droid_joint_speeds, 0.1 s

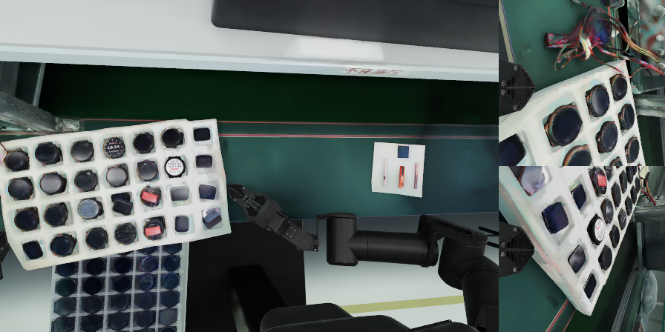R joints -26 -38 93 -111 -34 6 -32, 259 110 22, 53 72 -45, 81 -59 2, 0. L joints 36 38 46 -50 23 -18 -65, 144 682 29, 77 -15 -62, -20 -98 -2, 0. Camera 303 212 895, 2 -17 -99, -1 -99 17

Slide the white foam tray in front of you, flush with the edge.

[-0.01, -0.03, 0.00, -0.07, -0.04, 0.00, 0.01, 1.00, 0.19, -0.09, 0.07, -0.36, 0.03, 0.20, 0.12, 1.00]
